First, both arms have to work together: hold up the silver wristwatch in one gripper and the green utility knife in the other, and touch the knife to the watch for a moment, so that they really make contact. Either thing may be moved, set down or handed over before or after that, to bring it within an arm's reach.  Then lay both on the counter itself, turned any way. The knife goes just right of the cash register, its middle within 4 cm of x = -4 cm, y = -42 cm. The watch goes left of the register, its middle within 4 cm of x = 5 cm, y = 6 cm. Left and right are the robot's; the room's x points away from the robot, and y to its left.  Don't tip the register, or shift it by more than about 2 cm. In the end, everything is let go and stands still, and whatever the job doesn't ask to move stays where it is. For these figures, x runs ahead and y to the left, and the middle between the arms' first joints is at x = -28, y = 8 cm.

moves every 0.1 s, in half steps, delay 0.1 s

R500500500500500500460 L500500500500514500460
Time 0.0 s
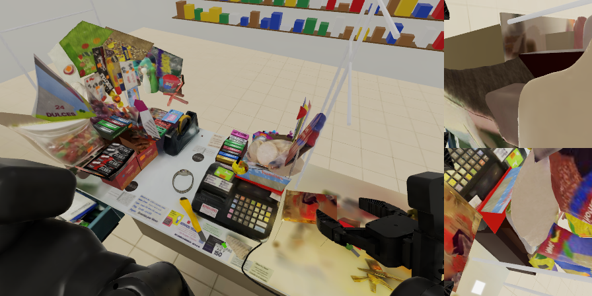C545 R564610312477558578596502527106e526609213 L326644367547559566582499443105e308641258

R500500500500500500460 L502500499500528500460
R500500500500500500460 L497504499498532501460
R500500500500500500460 L497506497498532501460
R500500500500500500476 L497506497498532501460
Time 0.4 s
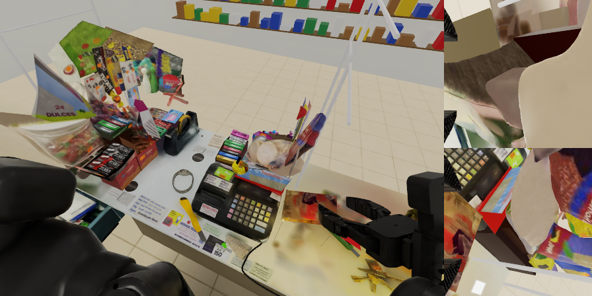C545 R564610312477558578596502527061e526609213 L327643367560559554567500426061e304637259

R500500500500500500486 L497506499497532499471
R500500500500500500495 L496504501497518499482
L496504501500504500493
hold
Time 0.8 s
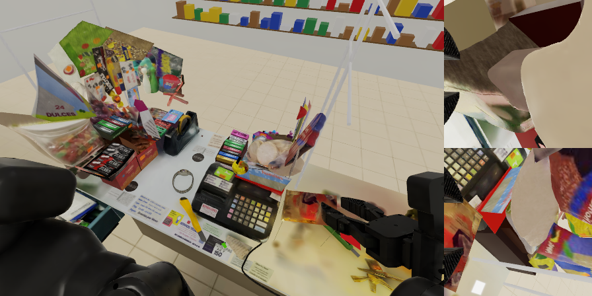C545 R564610312477558578596502527047e526609213 L327644367567559545556500417033e301634262

hold
hold
L526512483497508499500e505500488
L589534438498528492500e522500457
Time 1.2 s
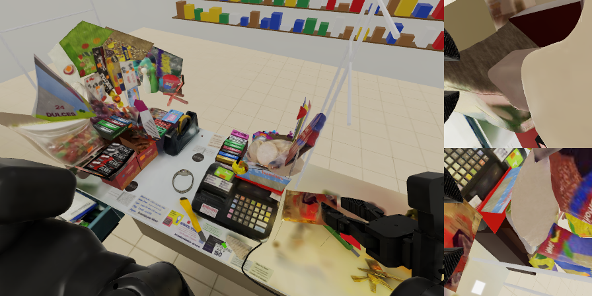C545 R564610312477558578596502527047e526609213 L328645366568559544555500416032e303634258

L663542385496546482500e543498423
L698526351498552473500e556490407
L683496356503548470500e556484413
L622484400503530476500e542484440
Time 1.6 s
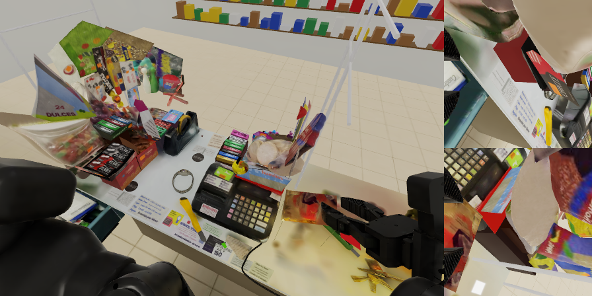C545 R564610312477558578596502527047e526609213 L363648340587546518523495403032e310633247

L551492456501512489500e519492473
L512498490
hold
hold
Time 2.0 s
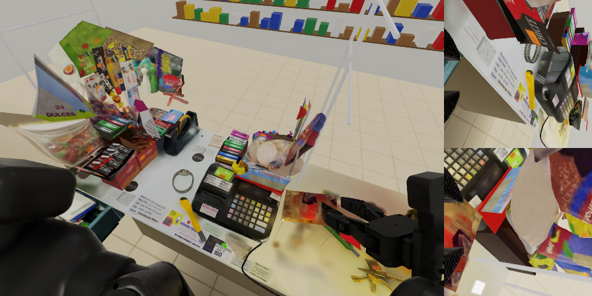C545 R564610312477558578596502527047e526609213 L369647335590542514518494402032e313632242

hold
L506502500e497498503
L525508507501504497500e487498512
L551518509503510497500e473498527
L576524507505516494500e462496539
L596528499505520490500e456494547
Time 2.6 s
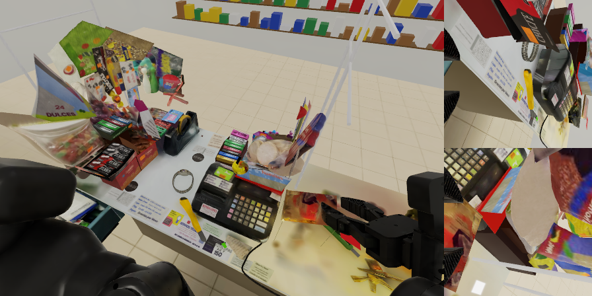C545 R564610312477558578596502527047e526609213 L376650337591540512514496401032e310631245

L610530484505520488500e454492554
L614530468500520487500e457488556
L614526449498520486500e458488560
L604522438496518487500e464486558
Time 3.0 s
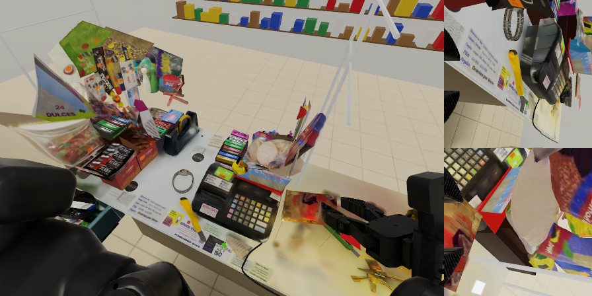C545 R564610312477558578596502527047e526609213 L400656333595532500501499400032e301629257

L589516430492516488500e468486552
L571512433490512488500e474486544
L551508444493508492500e481488533
L528506464494506495500e490492520
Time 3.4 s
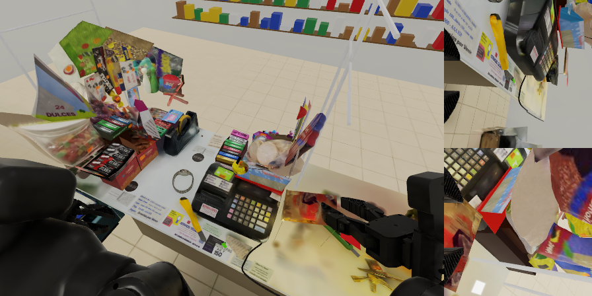C545 R564610312477558578596502527047e526609213 L415658322597524492493495400032e296627265

L511502482e496498508
L503500497
hold
hold
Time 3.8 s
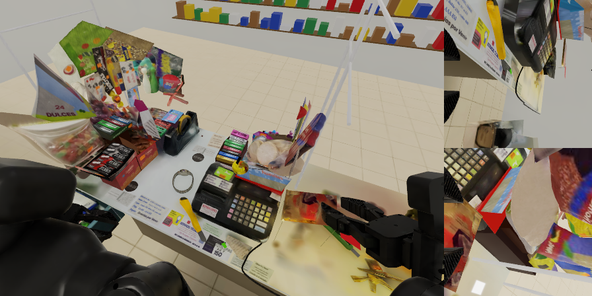C545 R564610312477558578596502527047e526609213 L417659319597523490491494401032e295627267

hold
L503498503502498499500e500502500
L514492510501496496500e502510508
L529482520501494491500e504522518
L541474529500490487500e507530529
L551468534500488485500e508536539
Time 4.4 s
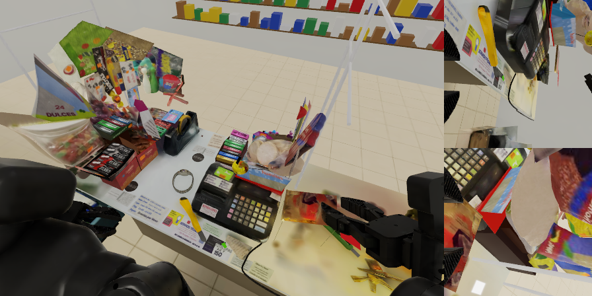C545 R564610312477558578596502527047e526609213 L422655323598518495496495400032e296630271

L558464536500486485500e509540549
L562460535500486485500e512540559
L562460531498488486500e515538567
L563464528498488488500e515536575
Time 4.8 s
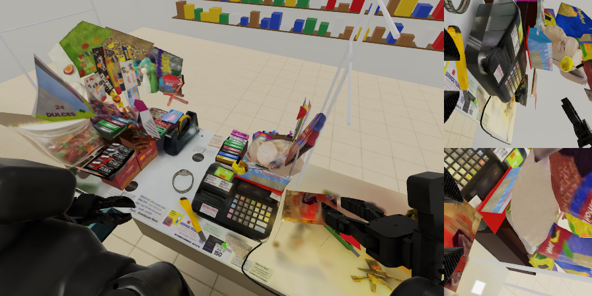C545 R564610312477558578596502527047e526609213 L433648331599508507507493400032e298637282

L560472525498488492500e517528581
L555484520497488497500e516520583
L548494518497488503500e516512583
L541508516498488507500e516504583
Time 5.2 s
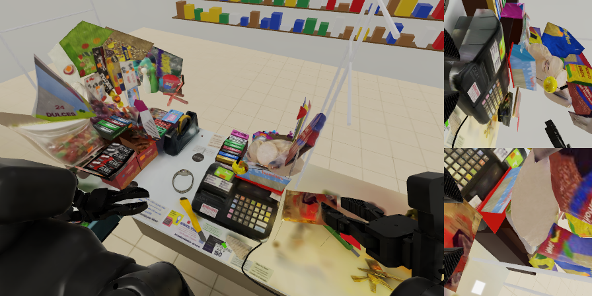C545 R564610312477558578596502527047e526609213 L444644337598506518518490402032e301641297

L531514513501488510500e513494580
L521526514500488515500e511486574
L511532515501488516500e509482567
L502532518504488518500e508478558
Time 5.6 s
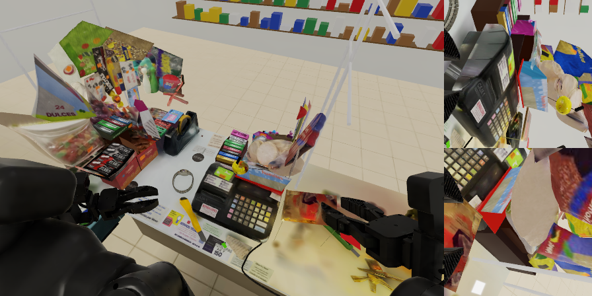C545 R564610312477558578596502527047e526609213 L448649342595515528530492405032e303640311

L495534518505488517500e505476549
L492530519505490515500e504478541
L488526516504492513500e501480531
L488520516504492511500e501484523
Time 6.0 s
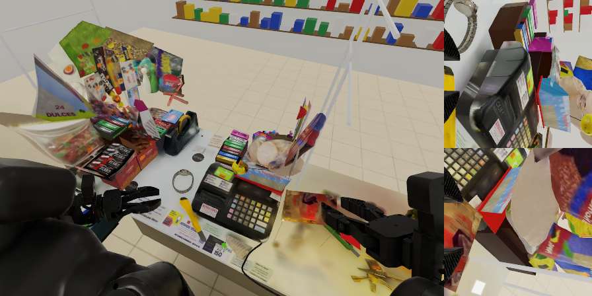C545 R564610312477558578596502527047e526609213 L447655346590524537538499407032e304636319

L492514509502496506500e500490513
L498504501e499496504
hold
hold
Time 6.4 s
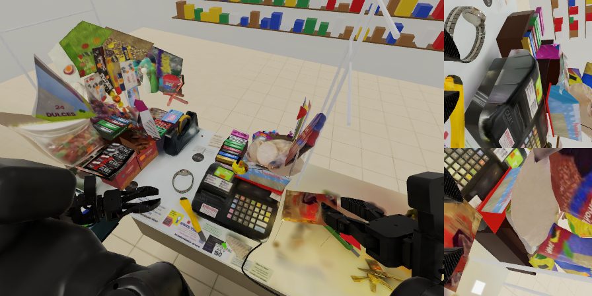C545 R564610312477558578596502527047e526609213 L446657347589526538540500408032e304635322

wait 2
L502500506500498500500e505504503
L508500518497490499500e515514508
L515498533495482497500e530528514
L524496543492478494500e542538520
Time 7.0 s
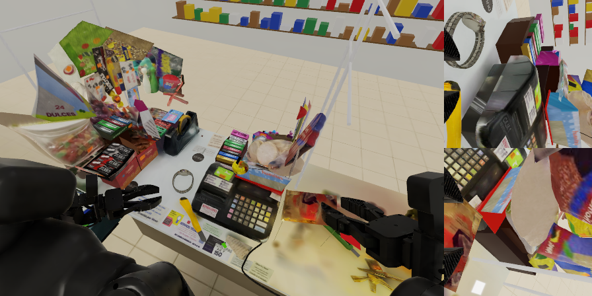C545 R564610312477558578596502527047e526609213 L447656350586526544546498411032e308638323

L530496549490474495500e556544524
L533498550488470495500e569546531
L537498545489468497500e580546533
L541500535487470500500e591542534
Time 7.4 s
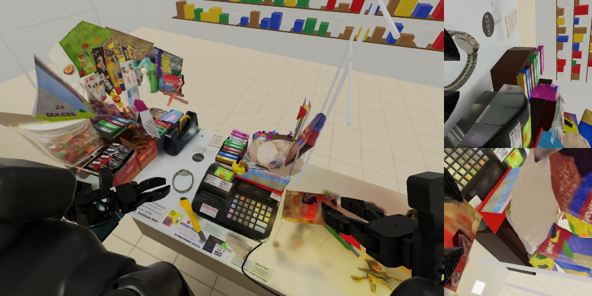C545 R564610312477558578596502527047e526609213 L452656361575527560565490424032e320646328

L543500524486474502500e595536535
L541498516487476504500e598528532
L539496504488478508500e598520530
L536494495490480509500e595514527
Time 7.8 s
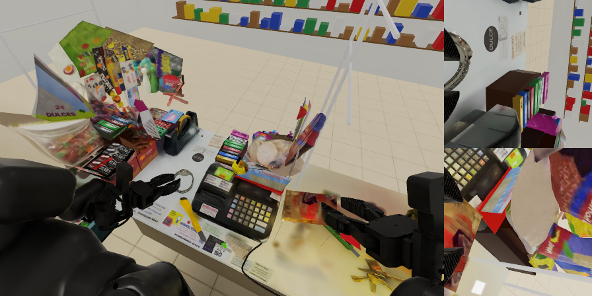C545 R564610312477558578596502527047e526609213 L460657365561537571579486440032e339652335

L532490490492486509500e584506521
L527492485494490508500e570502516
L519492488498492507500e554500510
L513494489499496504500e533500506
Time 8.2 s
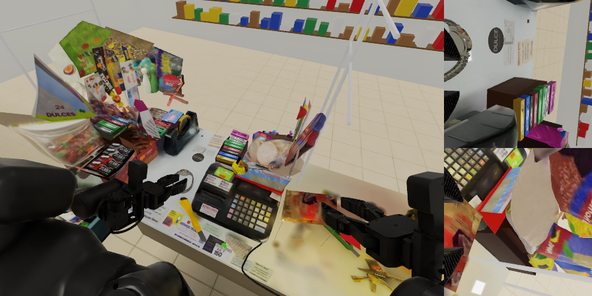C545 R564610312477558578596502527047e526609213 L464655363552542574584488447032e352653338

L505498496e513500502
hold
hold
hold
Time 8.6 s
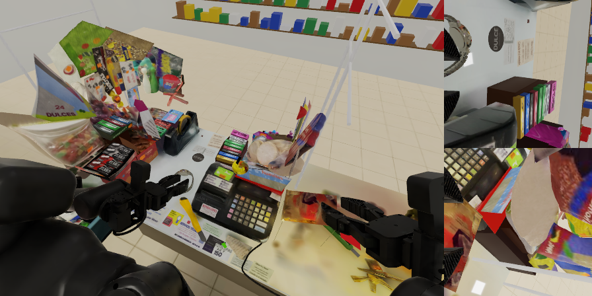C545 R564610312477558578596502527047e526610213 L465655362551543575585490448032e355653338

hold
R513506494501502502500e497502499
R546524479503508503500e494508495
R587554456504516505500e486516490
R614586428502522508500e481522487
R620616403499526509500e479526486
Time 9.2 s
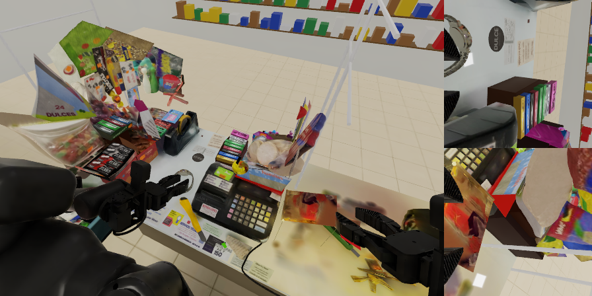C545 R576617306481556581598502521047e524611212 L465655362551543575585490448032e355653338

R607638386495526510500e477528486
R581642384492522509500e477526488
R552624400492518509500e480522490
R527582433494512506500e487514494
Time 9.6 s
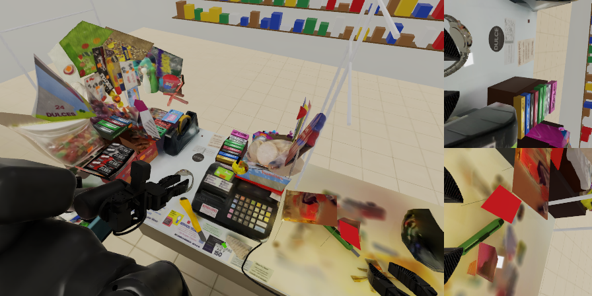C545 R596645282493559581600508503047e520616209 L465655362551543575585490448032e355653338

R508534472497504503500e495506497
R501508496
hold
hold
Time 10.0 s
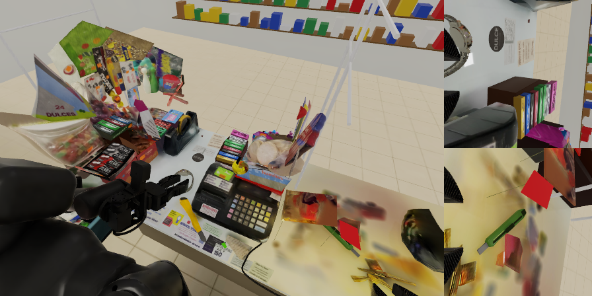C545 R597649278493560580600510501047e519617209 L465655362551543575585490448032e355653338

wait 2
R499506511500498500500e504502505
R497520537501490502500e519502519
R494540573501480502500e540502540
R487556603499470503500e557498560
R483566617494464502500e566494576
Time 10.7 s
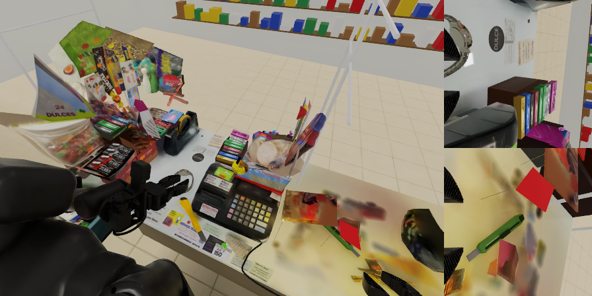C545 R596656291483560578598510514047e526617216 L465655362551543575585490448032e355653338

R481566617491462499500e568486588
R483560606489462493500e563478593
R492552587486464488500e557468593
R502538566483466485500e548462592
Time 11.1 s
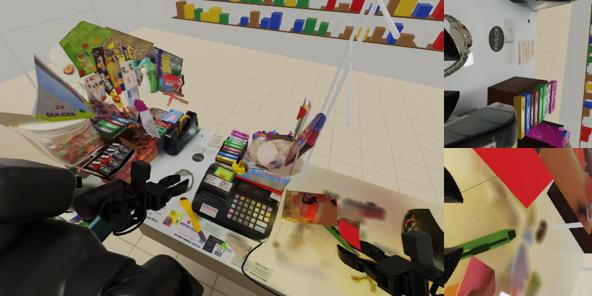C545 R593668313466566567591507540047e537613233 L465655362551543575585490448032e355653338

R512522544482472483500e539460582
R519508527484478482500e527462565
R521500514486484483500e518468549
R516496505493490490500e509480529
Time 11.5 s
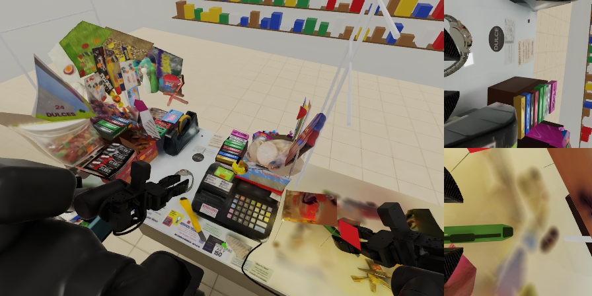C545 R596670320465577552584501555047e544607246 L465655362551543575585490448032e355653338

R507498502e504492511
hold
hold
hold
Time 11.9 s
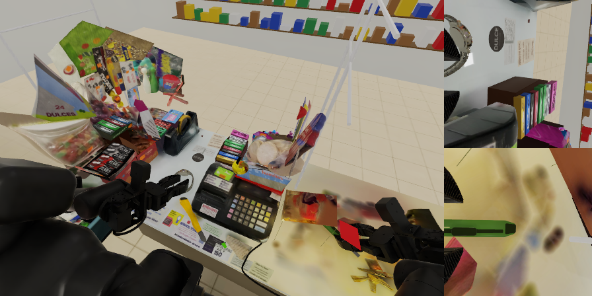C545 R597670320465579551583501556047e545605249 L465655362551543575585490448032e355653338

hold
R501502502
R499506503
R499508503
R497508505500502500500
R499508503
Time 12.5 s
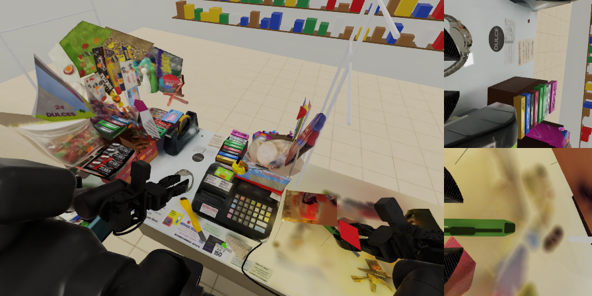C545 R597671321465579551583501556047e545605249 L465655362551543575585490448032e355653338

R497508503
R499510503
R499510503
R498508501498502501500
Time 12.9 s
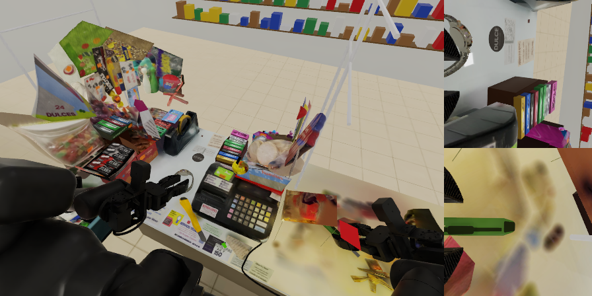C545 R597672321465578551583500555047e545605249 L465655362551543575585490448032e355653338

R498508501
R499504503
R498508501
R501508502
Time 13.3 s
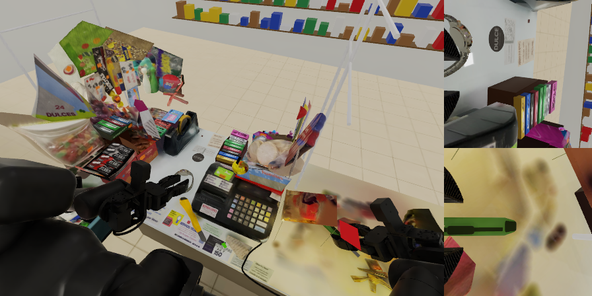C545 R596674322466579551584501554047e545605250 L465655362551543574585490448032e355653338

R500508500
R499510498
R500506500
R500506500
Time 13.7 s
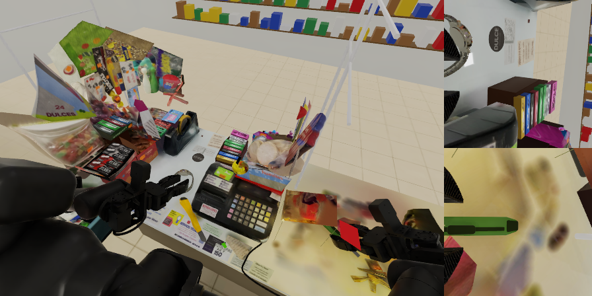C545 R596675322465579551584501554047e545604250 L465655362551543574585490448032e355653338

R500508500
R499510498
R499510498
R500500500
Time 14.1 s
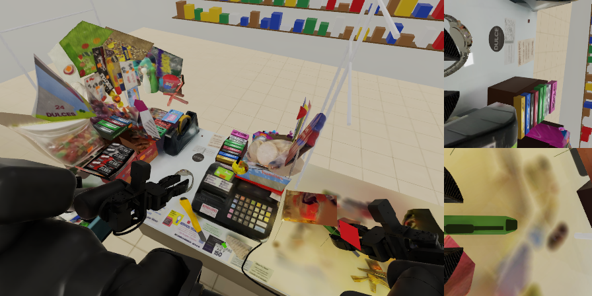C545 R596675323466578552584500555047e545604251 L465655362551543574585490448032e355653338

R500500500500500500500
hold
hold
hold
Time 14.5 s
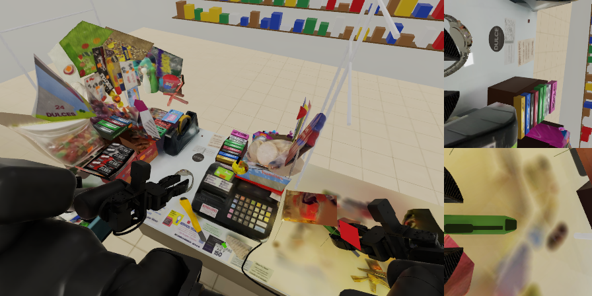C545 R596675323466578552584501555047e545604251 L465655362551543574585490448032e355653338

hold
L511524513e499502498
L527570540e496506493
L525588547501500504500e495506491
L507556527e496504495
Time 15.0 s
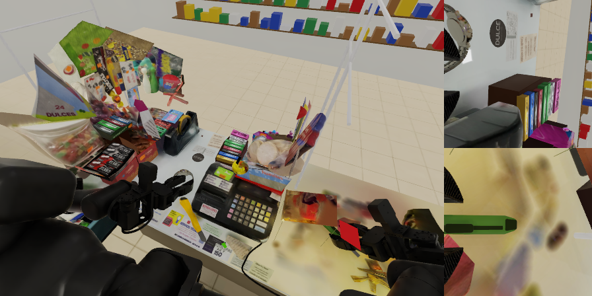C545 R596675323466578552584501555047e545604251 L469665368551543574584490447032e355654338

L500514506
hold
hold
hold
R500500500500500500460 L500500500502500499468
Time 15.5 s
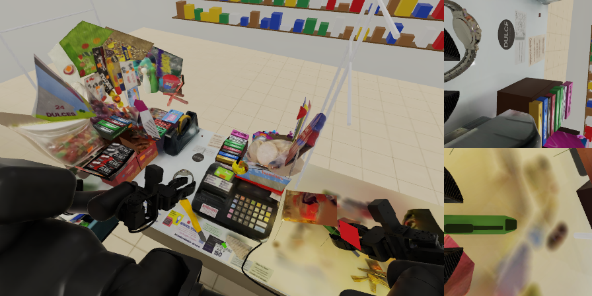C545 R596675323466578552584501555047e545604251 L469667369551543574585491447032e355654337

R500500500500500500460 L500500500502500499468
R499500498500500500462 L500500500500500500477
R499498498498500501479 L498498501500498500495
R499498498498500501479 L498500501500500500495e501508491
